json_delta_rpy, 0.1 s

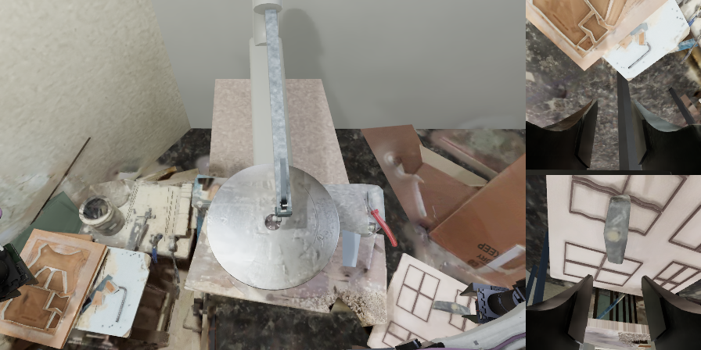R 138 -670 95, 0 1 -100, -98 20 0, 57. L 207 509 326, 20 14 -97, 58 -82 0, 40. Camera 51 -49 1184, 45 -2 -89, -4 -100 1

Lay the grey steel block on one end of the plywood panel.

{"right": {"position": {"x": -0.2, "y": 0.7, "z": -9.7}}}
